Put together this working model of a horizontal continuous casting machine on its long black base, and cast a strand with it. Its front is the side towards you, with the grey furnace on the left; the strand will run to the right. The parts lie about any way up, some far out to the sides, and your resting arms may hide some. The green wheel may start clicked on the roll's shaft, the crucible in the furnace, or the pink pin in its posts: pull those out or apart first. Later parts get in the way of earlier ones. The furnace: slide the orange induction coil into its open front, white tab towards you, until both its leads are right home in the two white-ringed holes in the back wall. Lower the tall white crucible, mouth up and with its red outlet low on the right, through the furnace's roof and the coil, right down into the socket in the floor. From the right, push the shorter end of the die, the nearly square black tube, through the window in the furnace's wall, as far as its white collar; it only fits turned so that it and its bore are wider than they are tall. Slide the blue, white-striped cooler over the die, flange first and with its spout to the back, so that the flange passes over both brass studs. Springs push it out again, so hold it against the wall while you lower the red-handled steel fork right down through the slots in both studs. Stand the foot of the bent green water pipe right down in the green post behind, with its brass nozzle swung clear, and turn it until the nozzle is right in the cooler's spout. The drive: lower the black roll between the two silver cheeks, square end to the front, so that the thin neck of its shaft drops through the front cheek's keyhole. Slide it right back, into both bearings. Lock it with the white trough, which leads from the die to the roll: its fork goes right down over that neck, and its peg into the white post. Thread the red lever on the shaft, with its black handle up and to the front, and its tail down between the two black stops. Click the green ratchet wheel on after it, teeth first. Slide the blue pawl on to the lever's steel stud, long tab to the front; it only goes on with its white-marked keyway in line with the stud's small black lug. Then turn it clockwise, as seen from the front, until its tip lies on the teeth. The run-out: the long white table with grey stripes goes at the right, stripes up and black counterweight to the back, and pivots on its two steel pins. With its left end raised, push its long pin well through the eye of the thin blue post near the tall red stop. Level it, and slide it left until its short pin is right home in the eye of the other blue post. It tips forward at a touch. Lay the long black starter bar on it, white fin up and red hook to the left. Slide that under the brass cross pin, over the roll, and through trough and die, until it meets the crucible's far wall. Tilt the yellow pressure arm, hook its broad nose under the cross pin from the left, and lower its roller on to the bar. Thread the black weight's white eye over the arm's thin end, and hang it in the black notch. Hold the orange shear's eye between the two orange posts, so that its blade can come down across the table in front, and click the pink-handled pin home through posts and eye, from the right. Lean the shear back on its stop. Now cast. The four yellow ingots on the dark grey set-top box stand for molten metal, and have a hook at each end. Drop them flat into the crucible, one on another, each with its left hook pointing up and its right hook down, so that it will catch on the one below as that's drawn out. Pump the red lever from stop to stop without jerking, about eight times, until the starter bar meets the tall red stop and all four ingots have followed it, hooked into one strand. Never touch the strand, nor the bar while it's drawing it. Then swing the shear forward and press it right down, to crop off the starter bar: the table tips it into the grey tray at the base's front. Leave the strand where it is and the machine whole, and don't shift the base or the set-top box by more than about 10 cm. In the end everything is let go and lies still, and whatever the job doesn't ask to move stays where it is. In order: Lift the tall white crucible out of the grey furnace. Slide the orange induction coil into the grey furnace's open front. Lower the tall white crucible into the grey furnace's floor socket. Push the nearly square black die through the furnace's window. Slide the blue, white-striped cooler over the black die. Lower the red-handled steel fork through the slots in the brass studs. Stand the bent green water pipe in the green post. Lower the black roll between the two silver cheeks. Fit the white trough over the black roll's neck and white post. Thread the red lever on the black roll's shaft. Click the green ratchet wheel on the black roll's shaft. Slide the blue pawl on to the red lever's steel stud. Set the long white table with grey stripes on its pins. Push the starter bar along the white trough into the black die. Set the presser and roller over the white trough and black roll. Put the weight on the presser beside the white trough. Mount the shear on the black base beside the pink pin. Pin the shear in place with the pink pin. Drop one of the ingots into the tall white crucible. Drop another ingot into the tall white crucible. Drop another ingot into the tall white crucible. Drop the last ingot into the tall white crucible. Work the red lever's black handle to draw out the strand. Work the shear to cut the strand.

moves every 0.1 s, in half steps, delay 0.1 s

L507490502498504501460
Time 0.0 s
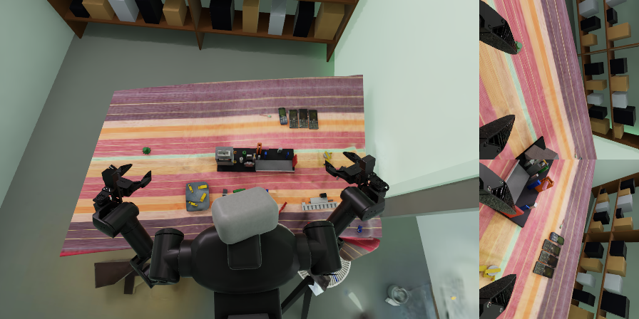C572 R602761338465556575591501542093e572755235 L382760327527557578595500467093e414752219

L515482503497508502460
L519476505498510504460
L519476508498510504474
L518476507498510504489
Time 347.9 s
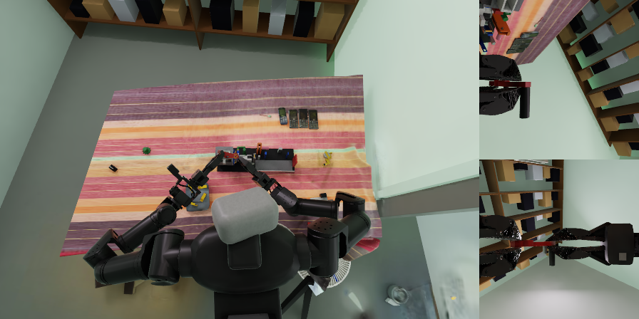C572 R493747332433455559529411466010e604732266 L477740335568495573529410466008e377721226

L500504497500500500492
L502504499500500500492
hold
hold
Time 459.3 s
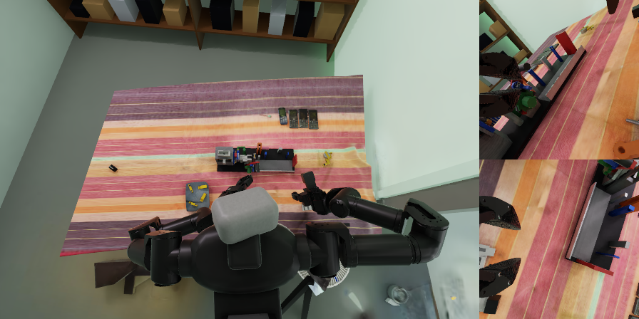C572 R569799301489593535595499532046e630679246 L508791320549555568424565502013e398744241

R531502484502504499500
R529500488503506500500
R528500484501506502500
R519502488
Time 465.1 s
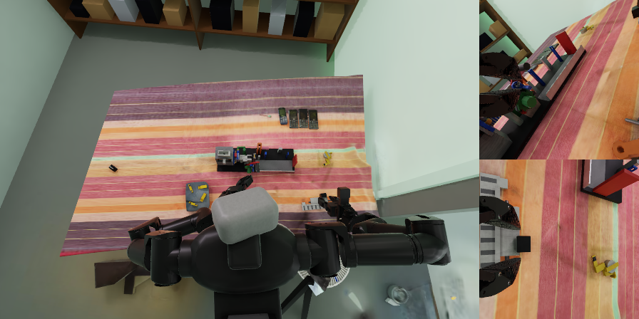C572 R606814296494586551600502508046e631677242 L508791320549555568424565502013e398744241

R498512514
R498514514
R499512516
R500510513
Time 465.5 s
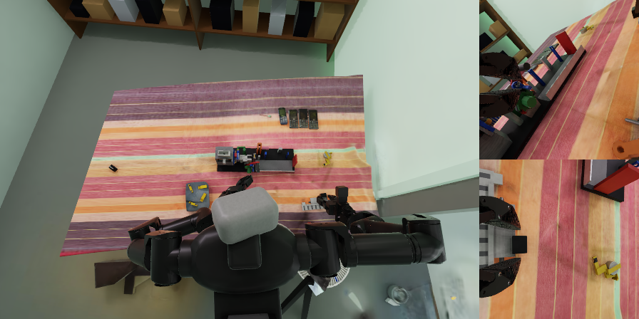C572 R606818298494586551600502508046e631681243 L508791320549555568424565502013e398744241

R502504509500500500460
R500500507500500500460
R500498507503500500463
R499498506503500500471
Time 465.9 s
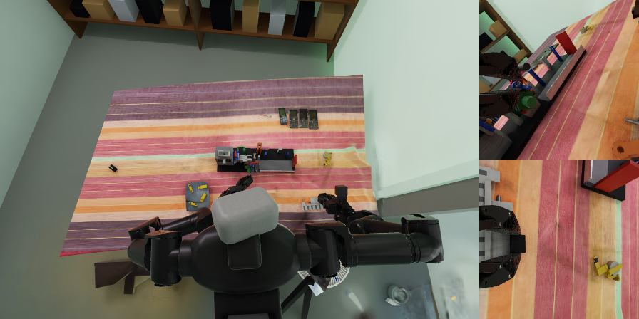C572 R606819299494586551600502508030e631682243 L508791320549555568424565502013e398744241

R500498503500500500471
R498500501500500500471
R500486503
R500474503
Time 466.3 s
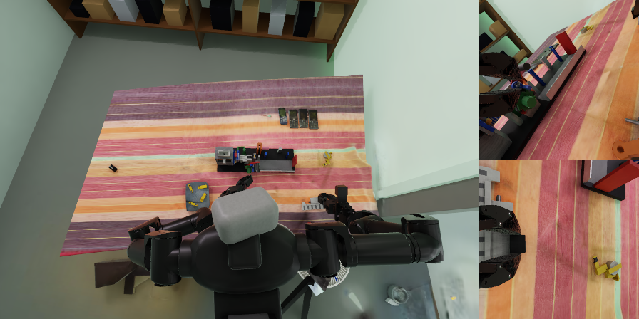C572 R606818299494586551600502508030e631682243 L508791320549555568424565502013e398744241

R501476504
R498476507
R498470507
R499466508
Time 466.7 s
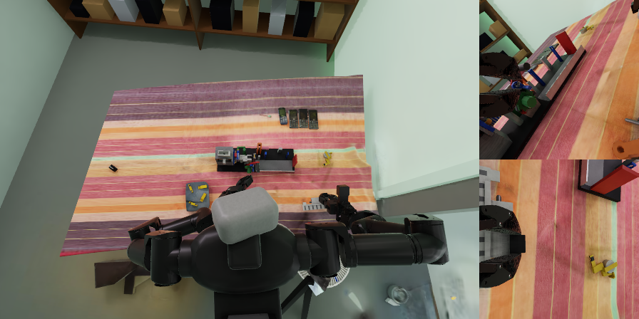C572 R606814298494586551600502508030e631678242 L508791320549555568424565502013e398744241

R498466507
R496478508
R496478508
R498472507
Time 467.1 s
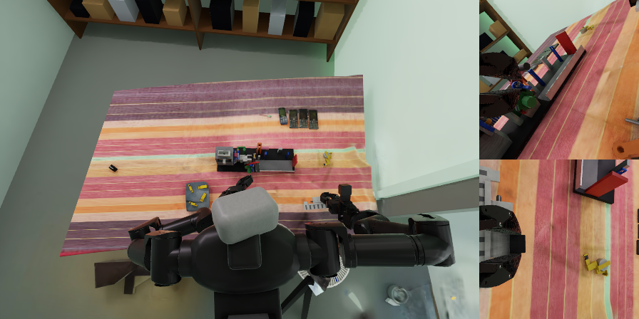C572 R606809298494586551600502507030e630672242 L508791320549555568424565502013e398744241

R499466508
R498466507
R496466508
R498474507
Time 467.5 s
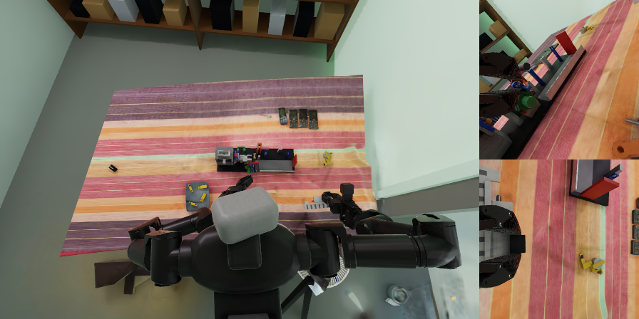C572 R606804298494586551600502507030e630667241 L508791320549555568424565502013e398744241

R498486507
R498494507
R498496507
R498496507
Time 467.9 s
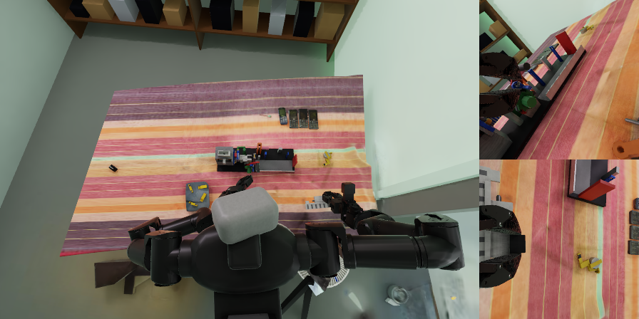C572 R606801299494586551600502508030e629665241 L508791320549555568424565502013e398744241

R498496507
R498496507
R496496505
R498498504
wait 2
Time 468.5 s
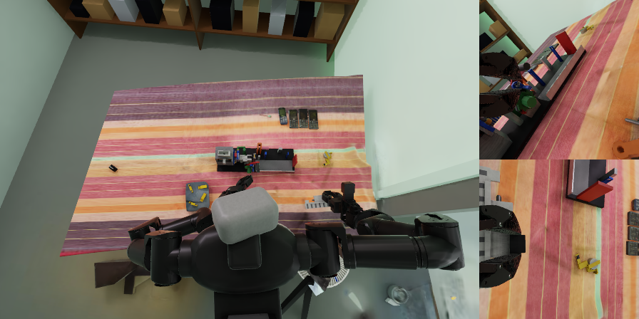C572 R606801299494586551600503508030e629665241 L508791320549555568424565502013e398744241

hold
R493494508
R487488515
R481482522501500502490
R481482522
R481484522500500503490
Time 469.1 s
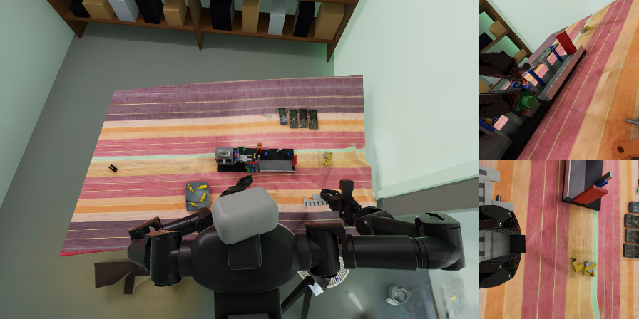C572 R603799302493586551600503508030e629664241 L508791320549555568424565502013e398744241

R480484520
R481482522501502502490
R480484520
R480484520501500502490
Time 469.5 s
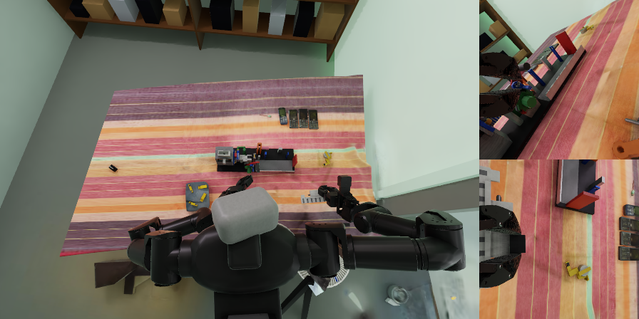C572 R600796306493586551600505507030e629663241 L508791320549555568424565502013e398744241

R481484522
R481484522501500502490
R481482522502502503490
R480484520
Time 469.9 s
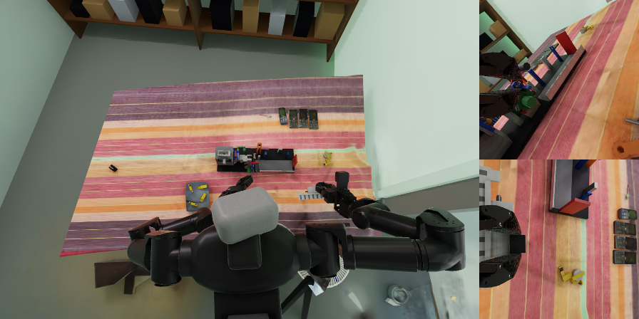C572 R596793309492586551600506506030e628663241 L508791320549555568424565502013e398744241

R488490514
R485490517500500503490
R482490516
R477486523
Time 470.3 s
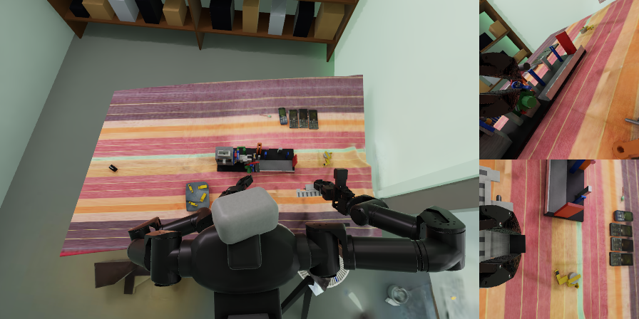C572 R593791312491586551600507505030e628663241 L508791320549555568424565502013e398744241

R477486523
R477486523502502503490
R478486524
R479488521
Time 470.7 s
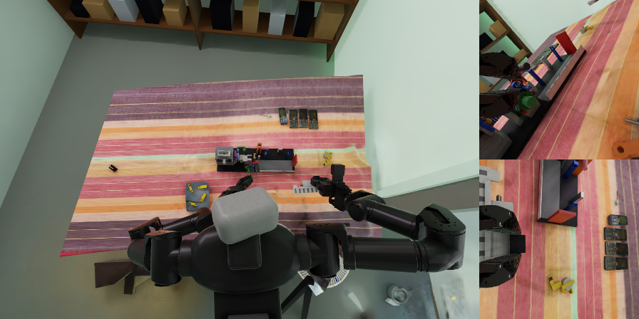C572 R589789316490585551600508505030e629664242 L508791320549555568424565502013e398744241

R485490517500500503490
R482494516
R480496520
R478494524
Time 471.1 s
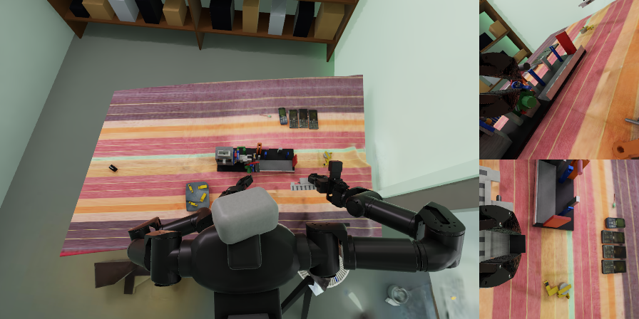C572 R586787319489585551599510504030e629666242 L508791320549555568424565502013e398744241

R479494526501502502490
R479496526
R478496524502500503490
R480494523
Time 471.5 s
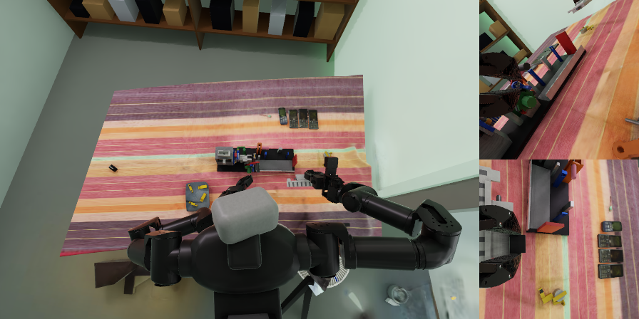C572 R581787324489585551599511504030e630670244 L508791320549555568424565502013e398744241

R488496517
R486498518500502503490
R483500521
R479498526
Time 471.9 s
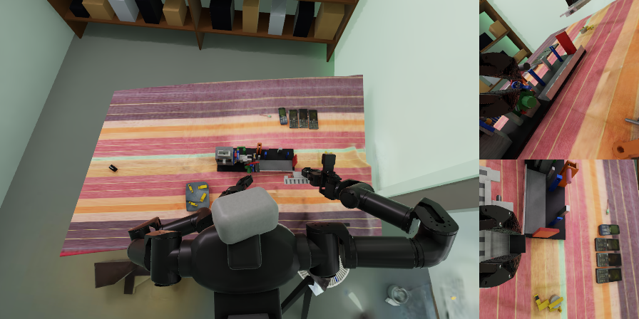C572 R578786327488585551599513503030e630674245 L508791320549555568424565502013e398744241

R479496526
R479496526502502503490
R479498526
R480500523
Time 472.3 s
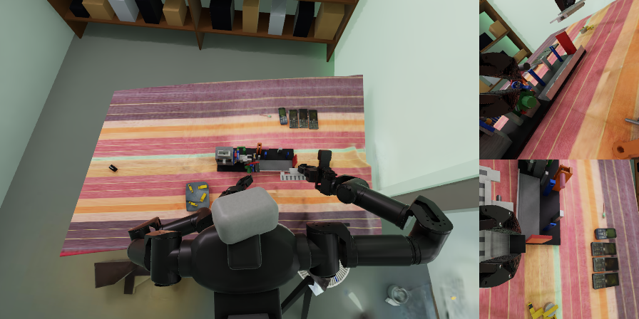C572 R574786332487585551599514502030e630679247 L508791320549555568424565502013e398744241

R485498517
R486498518500500503490
R483498521
R479496526501502502490
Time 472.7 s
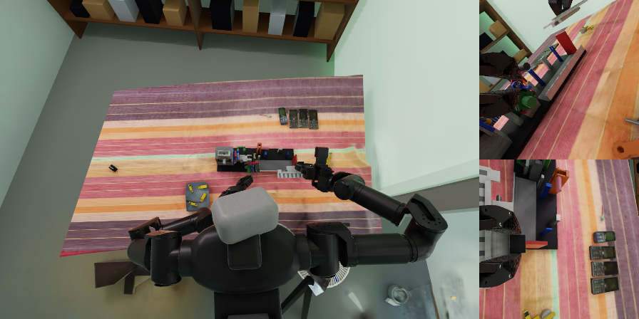C572 R570787335486585551599515502030e630684249 L508791320549555568424565502013e398744241

R479496526
R480498523502502503490
R478498524
R478500524
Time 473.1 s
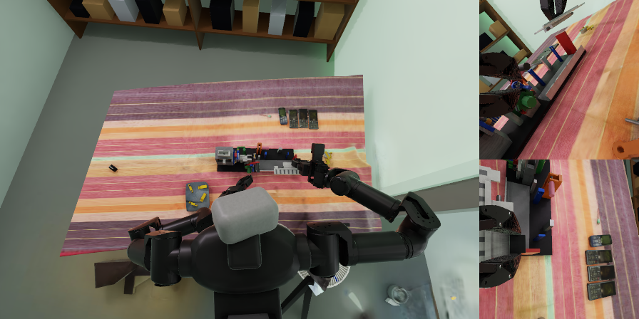C572 R566786339485584552599516501030e629690251 L508791320549555568424565502013e398744241

R486498518500500503490
R486496518
R484498522501502502490
R477498525
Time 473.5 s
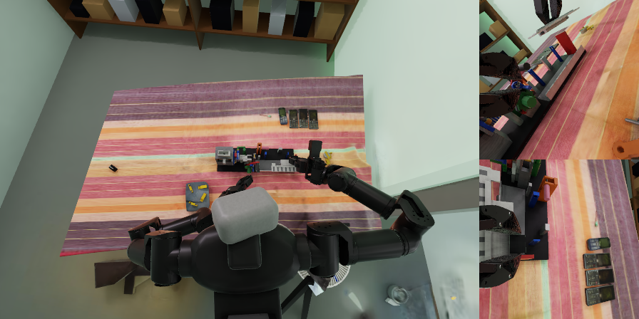C572 R563786343484584552598518501030e628695254 L508791320549555568424565502013e398744241

R478498524500502503490
R478496524
R479496526
R478498524502502503490
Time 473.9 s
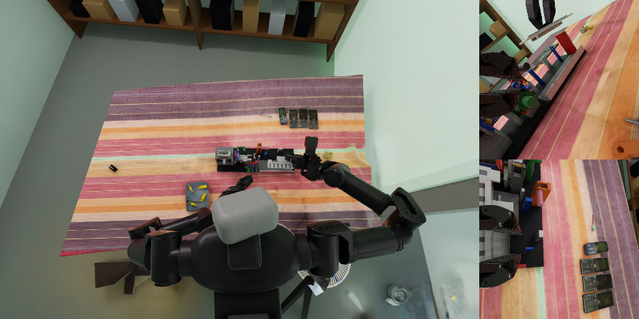C572 R559786347484584551598519500030e626701257 L508791320549555568424565502013e398744241

R485498517
R488500517
R483498521
R478498524500500503490
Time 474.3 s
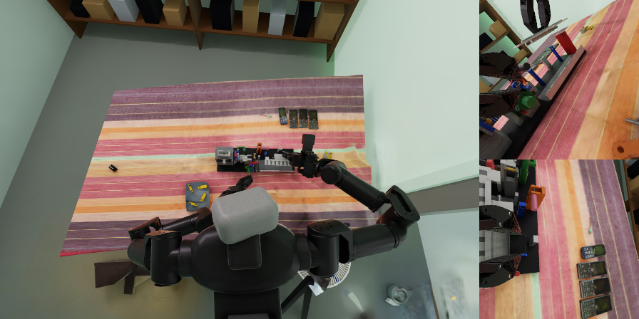C572 R555786350483584552598520499030e624705259 L508791320549555568424565502013e398744241

R478498524e482532513
R480498523500502503490e482534513
R479500521
R480502520
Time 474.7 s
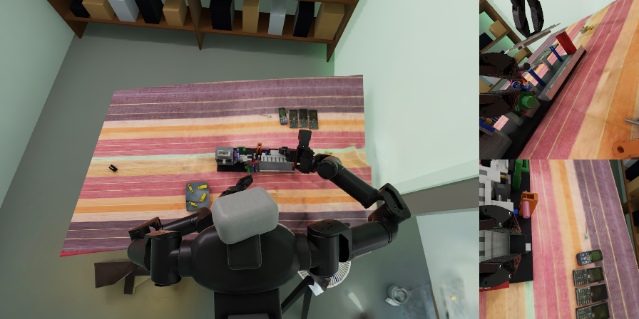C572 R551786355482584552598522499030e621710263 L508791320549555568424565502013e398744241

R485498517501502502490
R487506515
R488514514
R485516514500500503490
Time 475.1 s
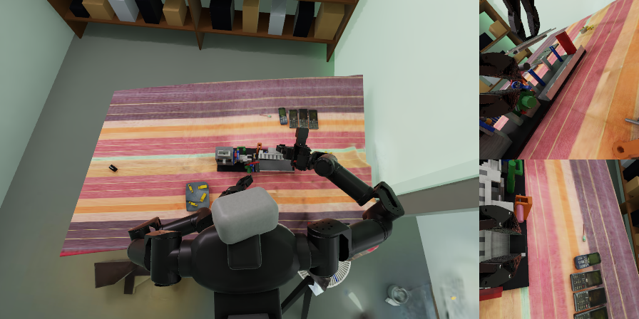C572 R548787358482583552597523498030e618714265 L508791320549555568424565502013e398744241

R488514514
R488514511
R487512510
R489510508
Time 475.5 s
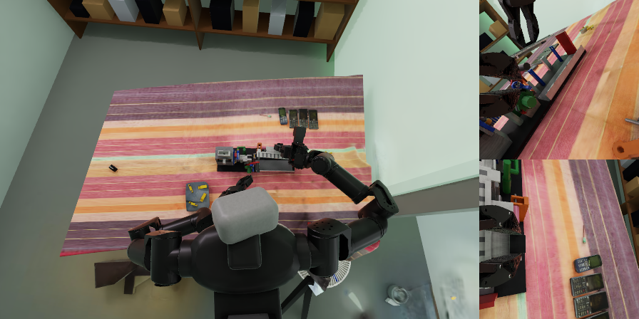C572 R546790361481583552597524498030e616717267 L508791320549555568424565502013e398744241

R494506505
R497508502
R500510500
R500512500
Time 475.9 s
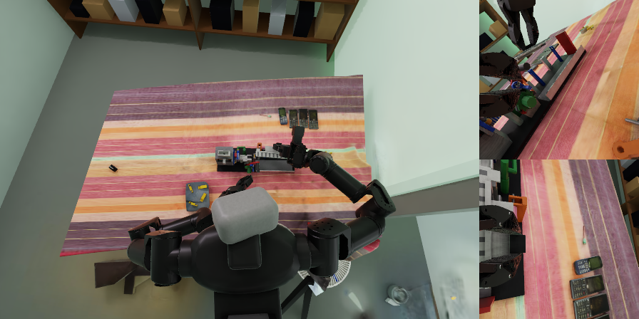C572 R545791362481583553597524498030e615718268 L508791320549555568424565502013e398744241

R499514498
R499514496
R499514496
R499514498
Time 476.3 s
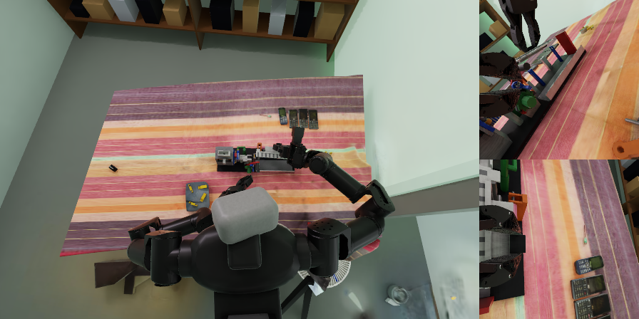C572 R545793362481583553597524498030e614719268 L508791320549555568424565502013e398744241

R499512498
R498512497
R500512497
R500514497
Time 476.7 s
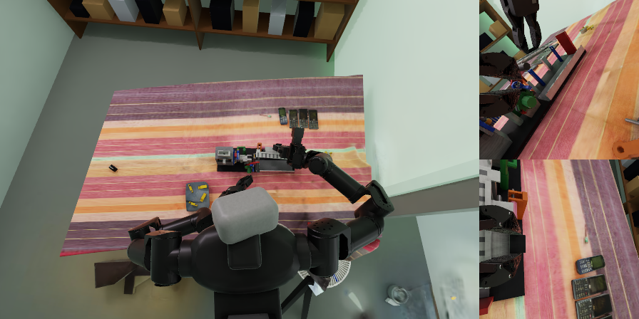C572 R545795362481583553597524498030e614719268 L508791320549555568424565502013e398744241

R500514497
R498514497
R498512497
R498506497
